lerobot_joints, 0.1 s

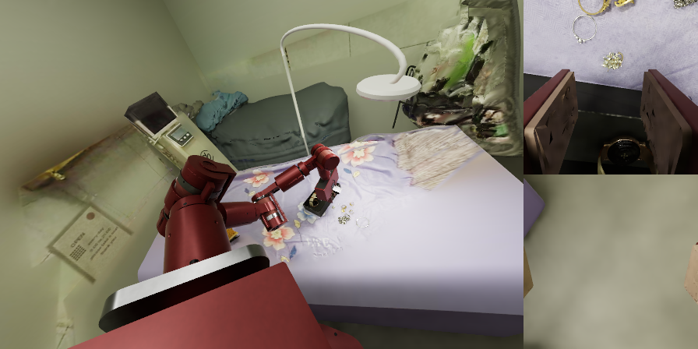R joints 119 -77 -85 -77 19 53 -9, 518 -402 -19, 52 2 -85, 0 -100 -2, 74. L joints 34 69 -74 -71 -29 98 51, 521 540 83, 3 -4 -100, -86 -51 -1, 28. Base. Head 68 56. Camera 232 67 804, 8 78 -63, 85 -38 -36
{"right_j1.pos": 118.6, "right_j2.pos": -76.9, "right_j3.pos": -85.1, "right_j4.pos": -76.9, "right_j5.pos": 18.8, "right_j6.pos": 52.9, "right_j7.pos": -9.4, "right_grip.pos": 100, "left_j1.pos": 33.8, "left_j2.pos": 69.0, "left_j3.pos": -73.8, "left_j4.pos": -71.4, "left_j5.pos": -28.7, "left_j6.pos": 97.7, "left_j7.pos": 51.4, "left_grip.pos": 38, "forward.pos": 0.0, "left.pos": 0.0, "turn_left.pos": 0.0, "pan.pos": 67.6, "tilt.pos": 55.9}

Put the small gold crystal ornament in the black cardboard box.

{"right_j1.pos": 118.6, "right_j2.pos": -76.9, "right_j3.pos": -85.1, "right_j4.pos": -76.9, "right_j5.pos": 18.8, "right_j6.pos": 52.9, "right_j7.pos": -9.4, "right_grip.pos": 100, "left_j1.pos": 34.6, "left_j2.pos": 69.0, "left_j3.pos": -73.6, "left_j4.pos": -70.9, "left_j5.pos": -28.6, "left_j6.pos": 96.0, "left_j7.pos": 51.8, "left_grip.pos": 37, "forward.pos": -0.1, "left.pos": 0.0, "turn_left.pos": 0.0, "pan.pos": 67.5, "tilt.pos": 55.9}
